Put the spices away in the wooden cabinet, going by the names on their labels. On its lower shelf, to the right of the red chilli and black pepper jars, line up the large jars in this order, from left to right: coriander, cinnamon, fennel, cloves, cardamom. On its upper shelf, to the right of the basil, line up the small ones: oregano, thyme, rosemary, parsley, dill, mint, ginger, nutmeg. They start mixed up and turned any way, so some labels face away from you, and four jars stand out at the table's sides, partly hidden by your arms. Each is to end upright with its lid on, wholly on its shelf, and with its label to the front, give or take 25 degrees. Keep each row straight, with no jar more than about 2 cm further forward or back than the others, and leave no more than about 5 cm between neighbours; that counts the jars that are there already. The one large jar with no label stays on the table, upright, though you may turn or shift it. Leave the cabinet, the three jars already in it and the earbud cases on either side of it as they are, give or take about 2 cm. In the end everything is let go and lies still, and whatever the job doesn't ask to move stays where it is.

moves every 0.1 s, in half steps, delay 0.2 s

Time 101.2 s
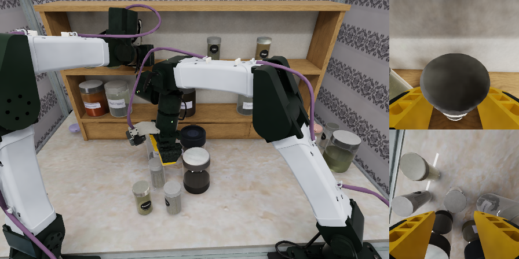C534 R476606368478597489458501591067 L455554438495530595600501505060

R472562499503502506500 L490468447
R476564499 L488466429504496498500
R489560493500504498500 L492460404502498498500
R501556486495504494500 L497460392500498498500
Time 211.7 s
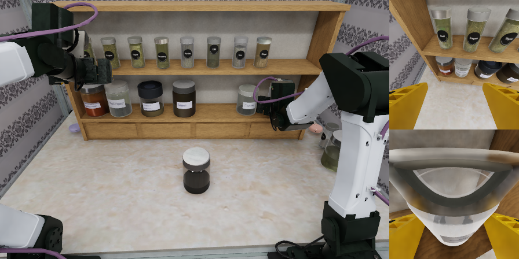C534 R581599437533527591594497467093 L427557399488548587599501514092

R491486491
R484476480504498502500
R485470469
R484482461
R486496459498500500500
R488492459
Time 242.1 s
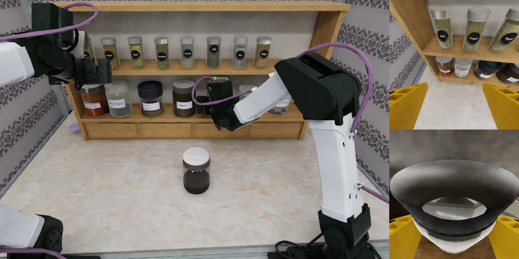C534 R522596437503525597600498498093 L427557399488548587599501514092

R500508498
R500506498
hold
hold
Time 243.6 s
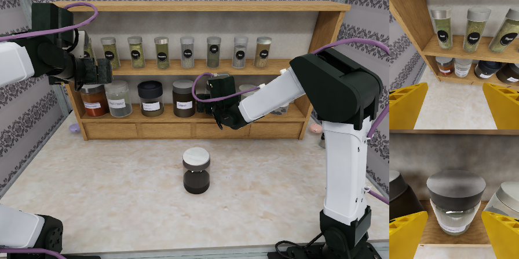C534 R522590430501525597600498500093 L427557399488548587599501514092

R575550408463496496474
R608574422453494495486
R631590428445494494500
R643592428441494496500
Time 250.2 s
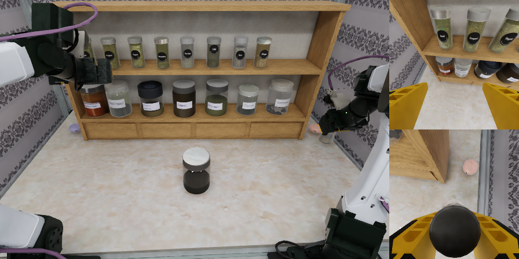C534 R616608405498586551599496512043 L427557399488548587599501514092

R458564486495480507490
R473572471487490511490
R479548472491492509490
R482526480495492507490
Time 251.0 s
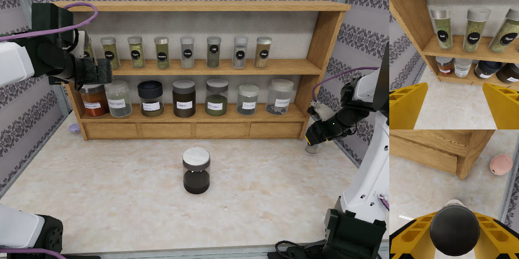C534 R605618404487588545595498531044 L427557399488548587599501514092

R486510485498494504500
R489506487
R496476466494498505500
R502444445493500507500
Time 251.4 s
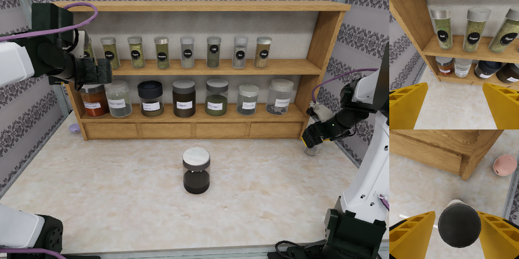C534 R604619403485588545594499533066 L427557399488548587599501514092

R522404457510514503500
R542372481530530497500
R548378495552558496500
R544408495564580501500
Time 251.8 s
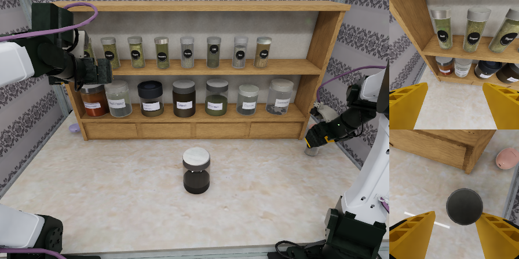C534 R604616398482588544594503533066 L427557399488548587599501514092

R530450479567594509500
R532462478569604509500
R530472495561598502500
R523478510554588498500
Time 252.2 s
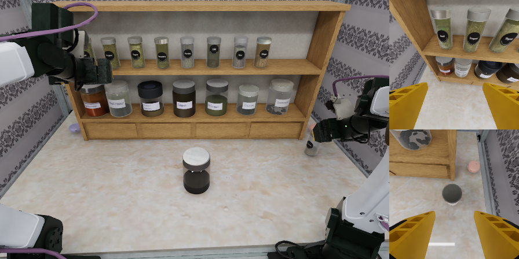C534 R607606392503574568600497499066 L427557399488548587599501514092

R526474521550578495500
R528474517549576491500
R528466517549572489500
R526468515547570489500
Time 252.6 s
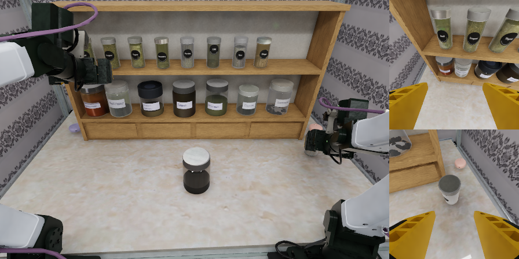C534 R604612390526563573594499467066 L427557399488548587599501514092

R525468511545568489500
R525466509545568489500
R521468510545568489500
R519470510545568489500
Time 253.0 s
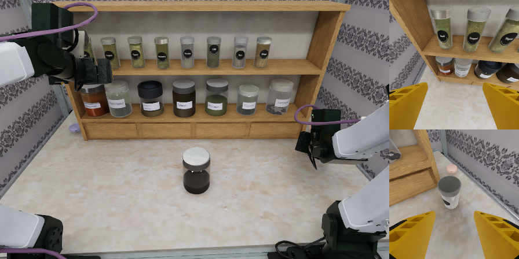C534 R602614392546552572585499447066 L427557399488548587599501514092

R513480507539564486500
R507484509534560482500
R498490514523542486500
R491502513513528489500
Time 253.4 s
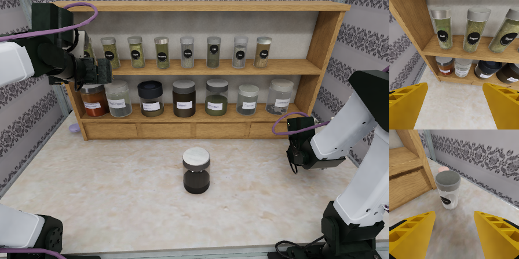C534 R600619392564543564572497431066 L427557399488548587599501514092

R501492506511520493500
R506486501511518493500
R512478501512516495500
R512478501512516495500
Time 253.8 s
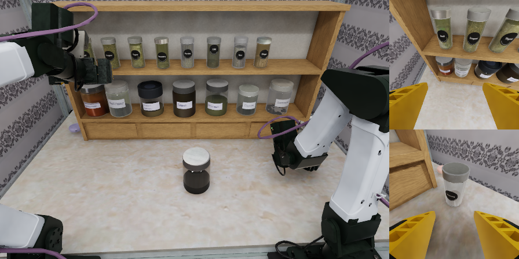C534 R597622394569540560567495426066 L427557399488548587599501514092

R510480501512514495500
R510478501512514495500
R508482501510512495500
R508486501506510495500
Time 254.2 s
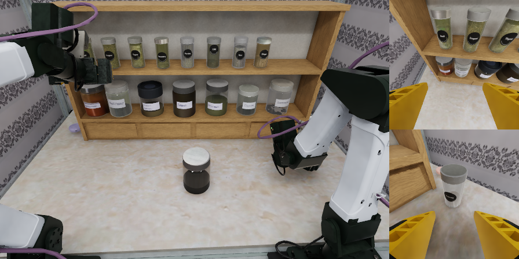C534 R597622394571539559566495425066 L427557399488548587599501514092

R506494499504506498500
R504498498
R502502496
hold
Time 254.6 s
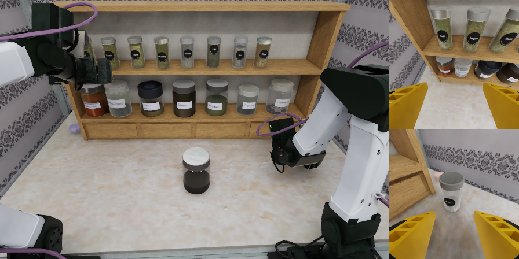C534 R598619395574535557562498421066 L427557399488548587599501514092

hold
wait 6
R503492528508496499500
R508480557520494496500
R522484574521494494500
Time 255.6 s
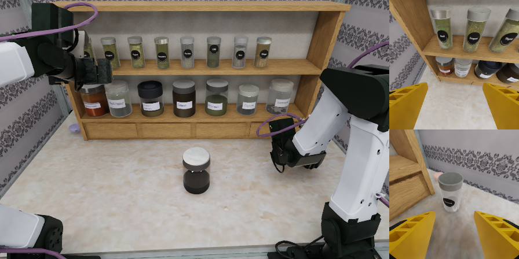C534 R598619395575535557561498421066 L427557399488548587599501514092

R535482583521494494500
R544486572519496494500
R547494559513496493500
R540514534501498494500
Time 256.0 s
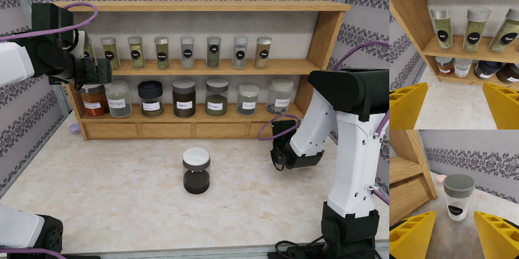C534 R602621402575530559562500421066 L427557399488548587599501514092

R538528516494500497500
R523516512
R514504515
R506492519
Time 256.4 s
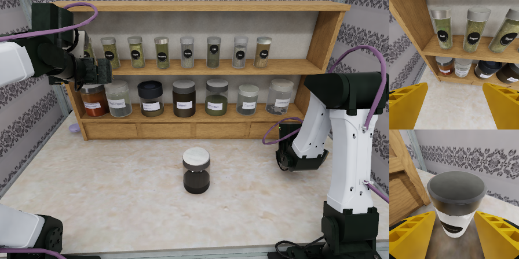C534 R608626404577529557560497420066 L427557399488548587599501514092

R504490520
R506490519504498500460
R506492517504498500460
R505494513502498500460
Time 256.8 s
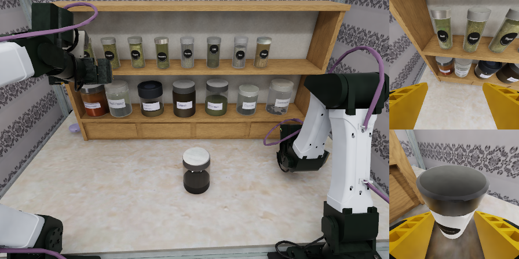C534 R608627404577530557560496420066 L427557399488548587599501514092

R505496508502498500460
R503494506502500500460
R500494504502500500460
R491486495490496499490
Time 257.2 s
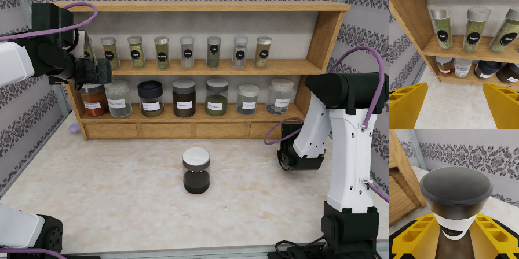C534 R609626405576530557561497421043 L427557399488548587599501514092

R482478486476490499490
R461438492472466501490
R439398498472444503490
R417368499481424506490
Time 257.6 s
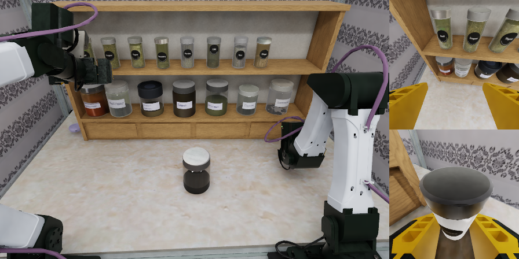C534 R609625406575532558563493423043 L427557399488548587599501514092

R399366497481408506490
R393382481479404506490
R394396469475404507490
R396386469481404508490
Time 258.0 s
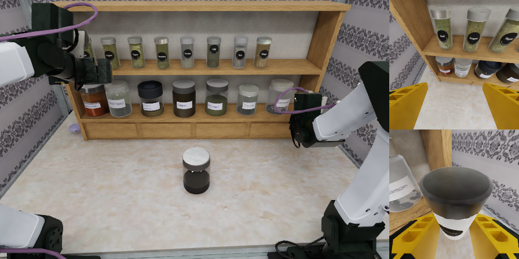C534 R600600409554532578583496444043 L427557399488548587599501514092

R394366469487404511490
R401364472491410511490
R407368476491414511490
R426372482497428506490
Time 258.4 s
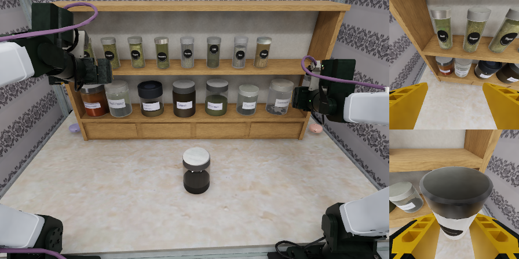C534 R587574408512535593599498488043 L427557399488548587599501514092

R444370486502442504490
R465402510508462501490
R479432528510478501490
R484488538500488502490
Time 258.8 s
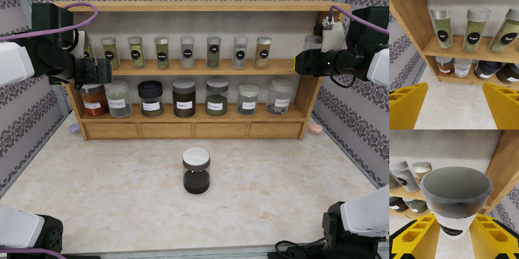C534 R580548409483530594598499518043 L427557399488548587599501514092

R488518541492494503490
R486510524
R487490507
R485470496508498501490
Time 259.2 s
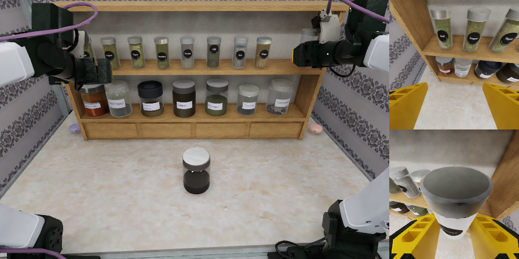C534 R580548415479531593598500522043 L427557399488548587599501514092

R485466494510498501490
R485468494510498501490
R485468494510498501490
R487468493508498501490
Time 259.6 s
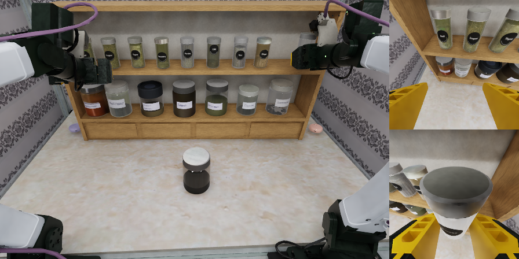C534 R580551417479534592598501522043 L427557399488548587599501514092

R493470493508498499490
R497472492508500499490
R497480494
R498490496
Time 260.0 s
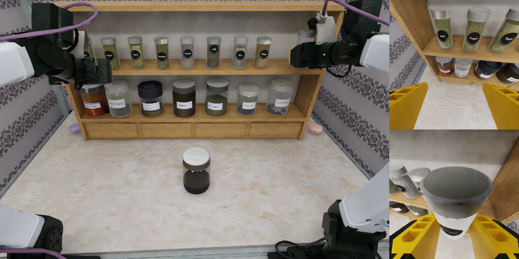C534 R579549417478532592597500523043 L427557399488548587599501514092

hold
hold
R502504502
hold
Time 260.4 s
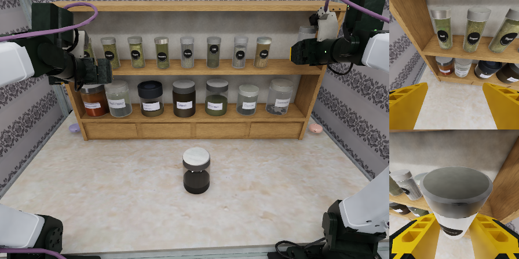C534 R578546416478530593597499523043 L427557399488548587599501514092

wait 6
R495504529504500500490
R490504557512502499490
R490526572508502499490
R492554573502502500490
R499562562496502500490
R500562556492502501490
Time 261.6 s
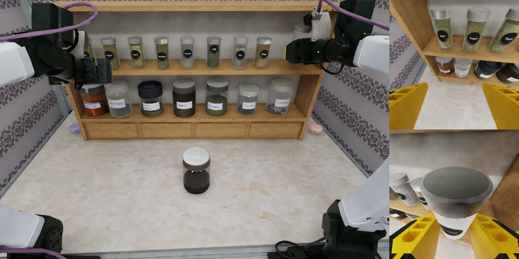C534 R577546421477526594597498524043 L427557399488548587599501514092

R498556553492500501490
R497548551492500501490
R497532545
R496524539496500500490
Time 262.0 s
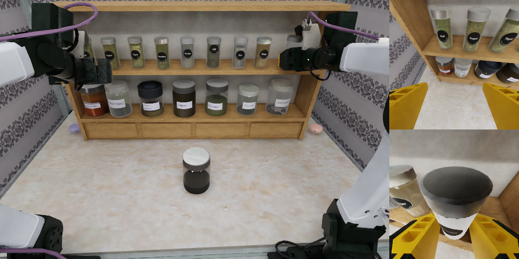C534 R576556431478530593597500523043 L427557399488548587599501514092

R497516525
R497508512498500500490
R499510506
R498512504
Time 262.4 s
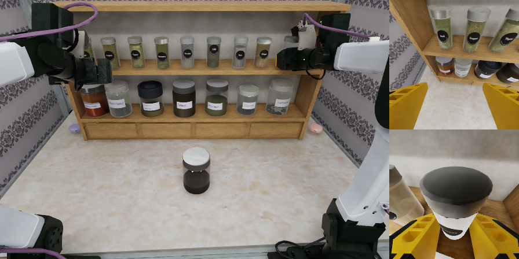C534 R576556435478529593597500523043 L427557399488548587599501514092

R496512504
R496514504
R496512504498498500518
R496514504496498500518
R498512504498500500517
R498516504
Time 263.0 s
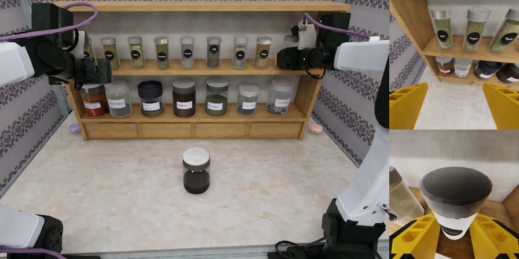C534 R576556435478529593597500523051 L427557399488548587599501514092

R500516504
R500518502
R502516502
R500510500
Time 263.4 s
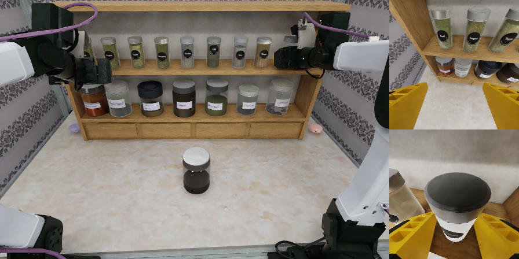C534 R576555436478528593597499524060 L427557399488548587599501514092

R500508500
R502506498
R500504498
R500506498
R500506498
R500506498
R500506498
R500506498
R500506498
R500504498
R500504498
R500504498
hold
